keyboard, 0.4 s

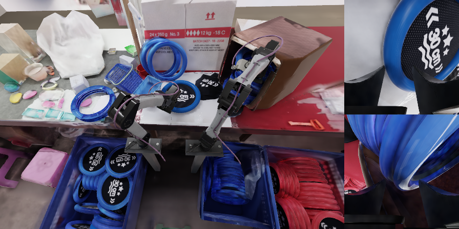R 486 624 628, 27 86 43, 37 -51 78, 68. L -38 818 564, -8 84 54, 48 -44 76, 56. Camera 866, -3 85 52, 100 4 0

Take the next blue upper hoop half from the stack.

R> f3 x6 L> f3 w2
